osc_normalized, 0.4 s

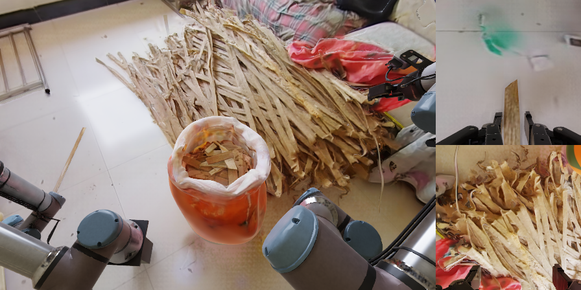R 379 -442 745, 51 1 -86, -4 100 -1, 88. L -95 779 19, -48 -30 -82, -53 85 0, 30. Camera -150 50 1265, 53 0 -85, 5 -100 2

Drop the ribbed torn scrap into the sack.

[0.000, 0.000, 0.000, 0.000, 0.000, 0.000, -1.00, 0.004, 0.005, -0.008, 0.000, 0.000, 0.000, 0.32]
